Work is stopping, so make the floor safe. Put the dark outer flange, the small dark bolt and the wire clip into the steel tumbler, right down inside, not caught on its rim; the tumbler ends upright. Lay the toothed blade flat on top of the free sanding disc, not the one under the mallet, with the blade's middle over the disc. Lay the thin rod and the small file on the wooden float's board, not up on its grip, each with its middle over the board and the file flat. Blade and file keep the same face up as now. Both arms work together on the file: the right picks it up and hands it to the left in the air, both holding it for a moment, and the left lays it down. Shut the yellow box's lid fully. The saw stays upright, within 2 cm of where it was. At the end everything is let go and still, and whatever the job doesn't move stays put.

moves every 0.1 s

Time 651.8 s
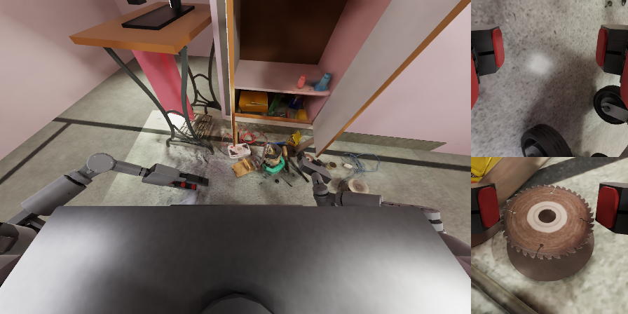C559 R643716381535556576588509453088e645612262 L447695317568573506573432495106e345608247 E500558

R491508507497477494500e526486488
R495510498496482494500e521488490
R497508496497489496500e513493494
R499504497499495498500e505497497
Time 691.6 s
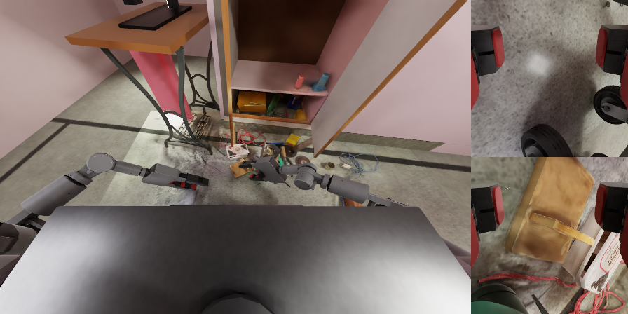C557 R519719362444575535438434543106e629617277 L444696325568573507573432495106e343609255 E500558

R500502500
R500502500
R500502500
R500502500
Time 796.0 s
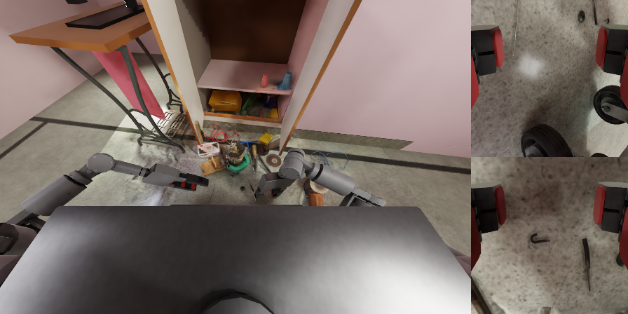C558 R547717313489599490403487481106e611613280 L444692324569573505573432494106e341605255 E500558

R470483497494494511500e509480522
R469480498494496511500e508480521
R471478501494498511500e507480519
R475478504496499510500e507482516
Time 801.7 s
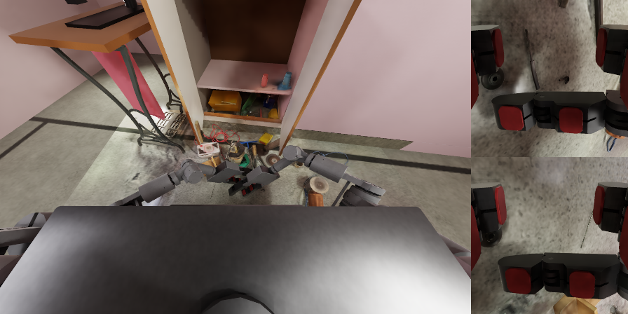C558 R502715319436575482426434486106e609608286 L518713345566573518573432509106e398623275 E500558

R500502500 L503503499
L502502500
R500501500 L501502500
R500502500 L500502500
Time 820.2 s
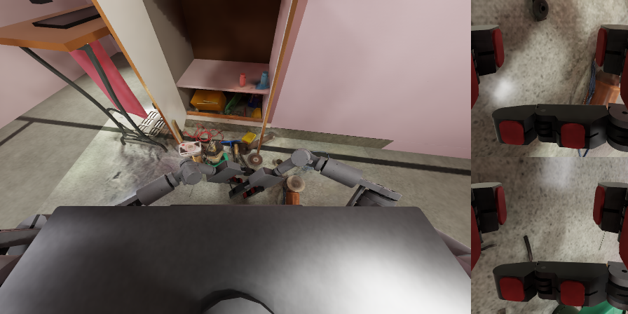C557 R496707311436575483426434487106e613609280 L512706340566573518573432509106e391624271 E500558

R494511505500511499500e505510485
R490510506500516500500e510515476
R491506504500513501500e508512479
R496502503500506501500e503506490
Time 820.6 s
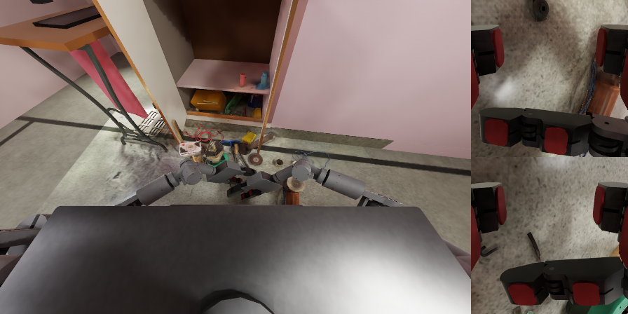C557 R493710312434575494425434500106e616613274 L512706340566573518573432509106e391624271 E500558

hold
hold
hold
hold
L499501499500502500500e498498503
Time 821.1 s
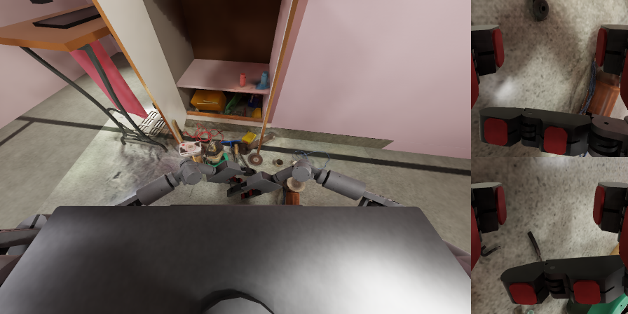C557 R493710312433574494425433501106e616614273 L512706340566573518573432509106e391624271 E500558

L496503497500506500500e492493513
L491503497500509500500e486487524
L485502500500510500500e482481529
L482499507500510500500e482478531
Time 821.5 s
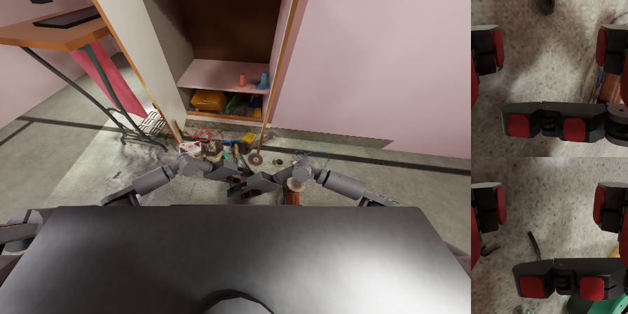C557 R493710312433574494425433501106e616614273 L508708340568573509573432498106e385619280 E500558

L483495510500507500500e485480526
L489495508500503499500e489486516
L495497504e495495506
hold
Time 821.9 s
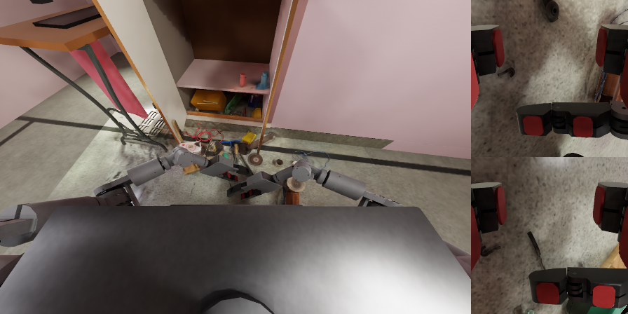C557 R493710312433574494425433501106e616614273 L503706343568573506573432495106e381613287 E500558

hold
hold
hold
R501501504 L505503499
R501503509 L511505498
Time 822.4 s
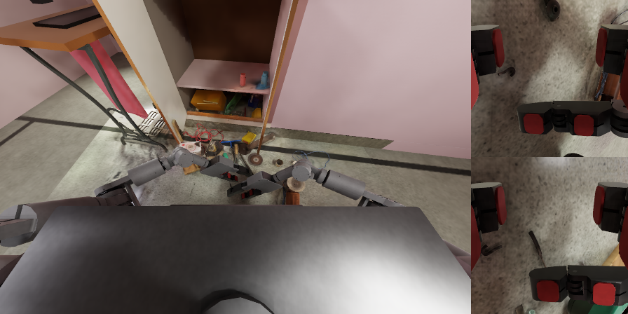C557 R494711313434575494425434501106e615613274 L504707343568573506573432495106e382614287 E500558

R501504511501499500500 L512505498
R500503510 L512505497e516506495
R501503509 L511505498e516507493
R501502508 L510504497
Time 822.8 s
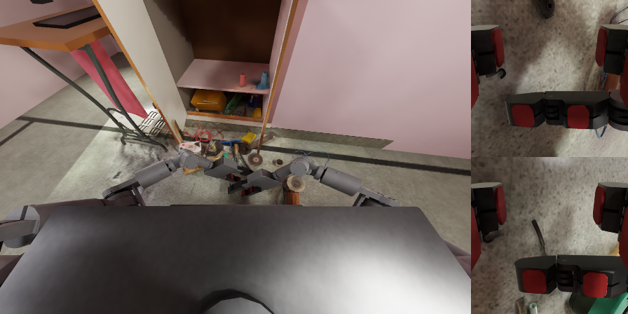C557 R494712318434575494425434500106e613613276 L509709341568573506573432495106e388615285 E500558

R500502507 L508504498
R500502506 L507504499
R500502506 L508503498
R500501504 L505501499
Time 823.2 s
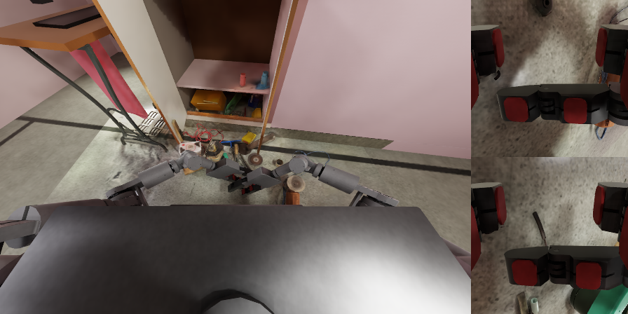C557 R494713321433574495425433500106e612612277 L512710341568573506573432495106e390616285 E500558

R500501502 L504503499
R500502501 L503504499e508502497
R500503501 L503504498e508503496
R500502501 L503503498
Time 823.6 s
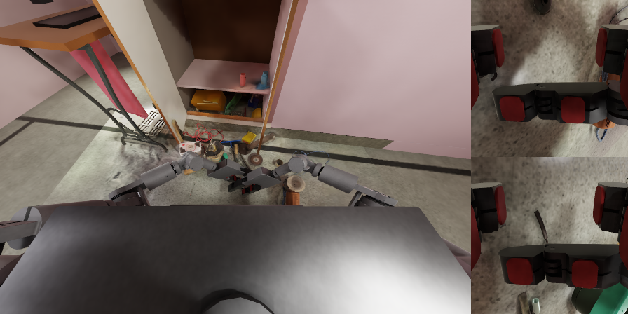C557 R494714321434575495425433500106e611612277 L514712340568573506573432495106e392617284 E500558

R499502501 L503504499
R499502500 L503503499
R500502501 L503503499
L502503499
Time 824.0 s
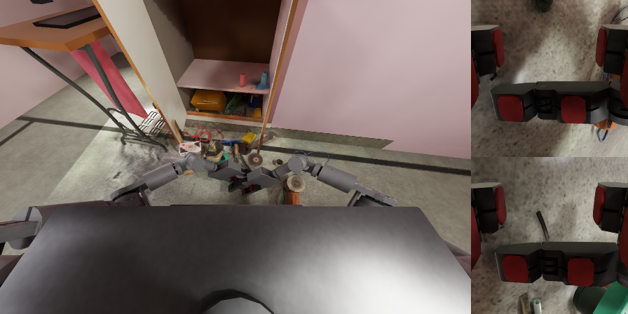C557 R495715321434575494425434500106e611612278 L514713340568573506573432495106e394617283 E500558

R500502500 L502503499
R500502500 L503503499
L503502499
R500502500 L501502500
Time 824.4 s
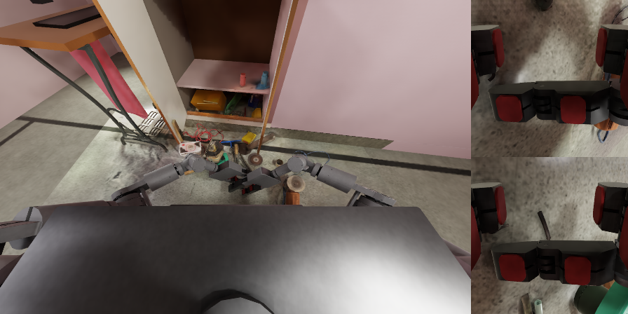C557 R495716321434575494425434500106e610612278 L515714339568573506573432495106e395617283 E500558

R500503500 L500503500
R500503500 L500503500
R499502500 L500503500
hold
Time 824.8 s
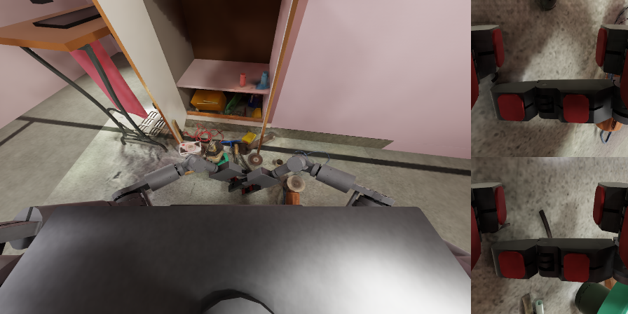C557 R495716322434575494425434500106e610612278 L515716339568573506573432495106e395617283 E500558

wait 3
R500501500
R500501500 L500501500
hold
hold
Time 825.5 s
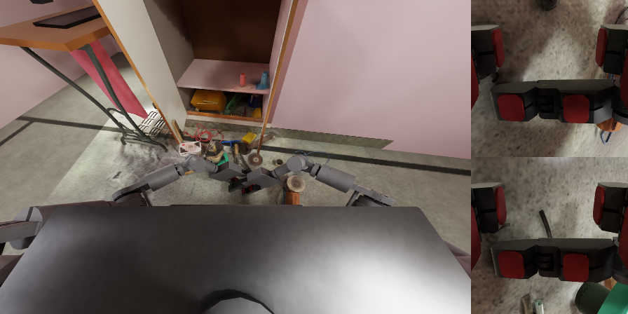C557 R495717322434575494425434499106e609613278 L515716339568573506573432495106e395617283 E500558

hold
hold
R500501500
R500502500 L500501500
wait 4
L500501500
L500502500
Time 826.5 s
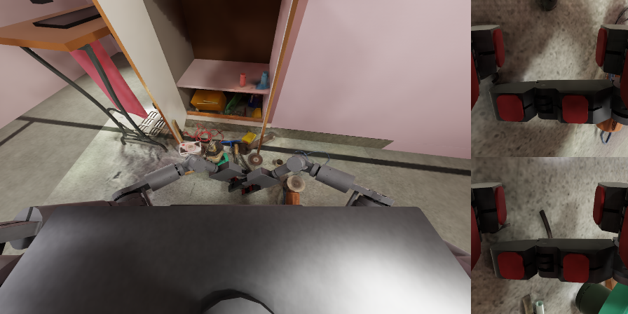C557 R495717322434575494425433500106e609613278 L515716339568573506573432495106e395617283 E500558

hold
hold
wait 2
L500501498
L500501495
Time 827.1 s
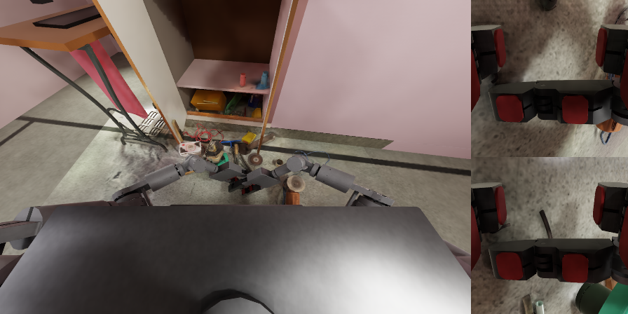C557 R495717322434575494425433500106e609613278 L516716339569573506573432495106e395617283 E500558

L500501494
L500502493
L500502492
L500501492
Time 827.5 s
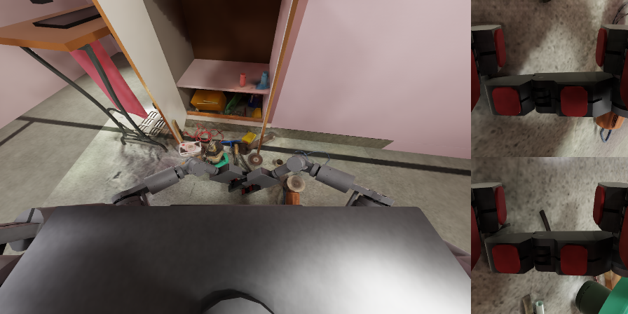C557 R495717322434575494425433500106e609613278 L516716336569572506573431494106e394619281 E500558

L499501493
L499501494
R500499500 L499501496
L500500497
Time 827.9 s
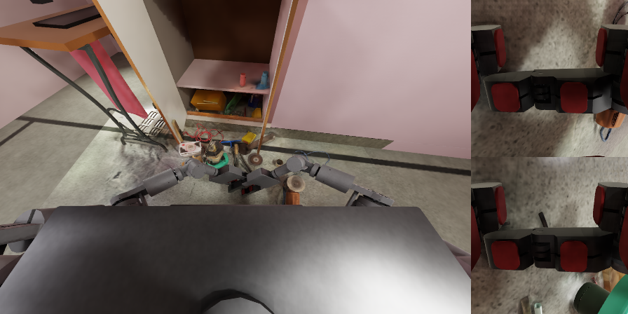C557 R494717321434574494425433499106e609613278 L516716335569572507573432495106e393620279 E500558

R500499501 L500499497
R500498500 L499500497
L499500497
R500498501 L500499497
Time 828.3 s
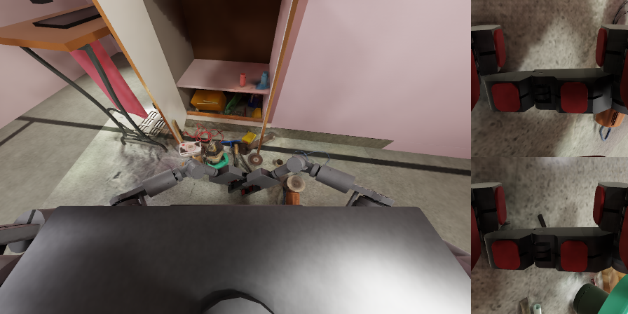C557 R494717320434574494426433499106e609613278 L515716334568573507573432496106e393620279 E500558

R500498501 L500498498
R500497501 L500498498
R500495501 L500497498
R501493501 L499495498e503502497
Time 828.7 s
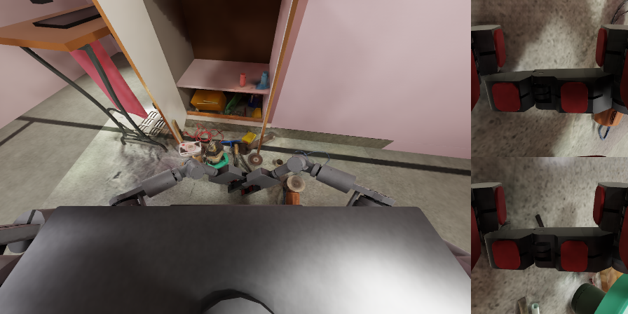C557 R494715320433574493426433498106e610612278 L515715334568573507573432496106e392620279 E500558

R501491501 L499493499e502502497
R500490501 L499492499
R500490501 L500490498
R500489501 L500490498
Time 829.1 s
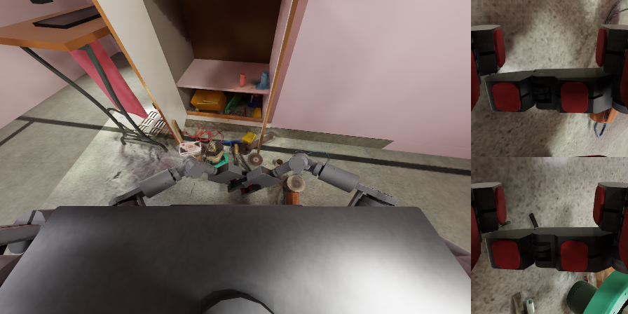C557 R494711320433574493426433498106e612612278 L515711334568573507573432496106e392621278 E500558

R500493501 L500494499
R501498501
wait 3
L499501499
hold
hold
B503499500
L500501498 B508497500
B512495500
